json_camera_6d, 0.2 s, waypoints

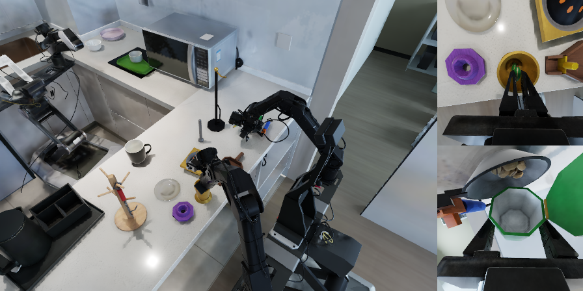R 193 -142 1412, 27 -26 93, -81 -58 8, 63. L -65 163 1089, -31 34 89, 70 -55 45, 10. Camera 996, 1 -69 -73
{"right": {"position": [0.193, -0.142, 1.412], "rotation": [-0.516, 0.775, 0.365, -0.813, -0.577, 0.077], "gripper": 0.063}, "left": {"position": [-0.065, 0.163, 1.089], "rotation": [-0.643, -0.763, 0.068, 0.701, -0.551, 0.453], "gripper": 0.010}}

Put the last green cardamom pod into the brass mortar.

{"right": {"position": [0.200, -0.151, 1.415], "rotation": [-0.585, 0.771, 0.253, -0.779, -0.621, 0.092], "gripper": 0.022}, "left": {"position": [-0.064, 0.162, 1.088], "rotation": [-0.641, -0.765, 0.062, 0.702, -0.551, 0.450], "gripper": 0.007}}
